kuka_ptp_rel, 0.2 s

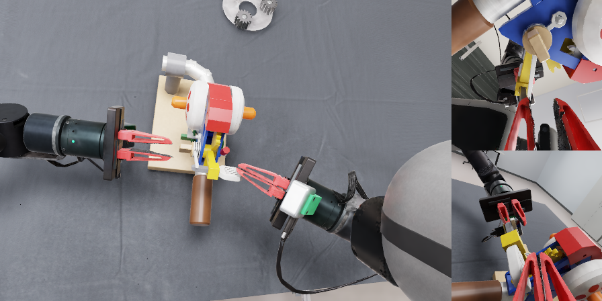R joints -4 146 -30 -112 -57 36, 278 41 233, 52 84 -12, 79 -43 43, 0. L joints -7 127 -82 -89 59 -24, 326 159 198, -18 -97 13, 86 -9 51, 17. Camera 153 198 700, 31 -25 -92, -10 -97 24

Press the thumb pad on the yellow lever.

R: PTP_REL {A1 0.23, A2 -0.11, A3 -0.08, A4 0.33, A5 0.20, A6 -0.31}
L: GRIP(17.5)
